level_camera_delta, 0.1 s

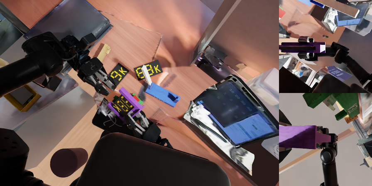R -27 720 68, -61 -29 74, -57 -49 -66, 34. L -110 703 157, 70 14 -70, -57 -49 -66, 29. Camera 853, 0 98 20, 100 0 0

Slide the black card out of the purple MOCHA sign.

R500500500500500500466 L514503480499500500499
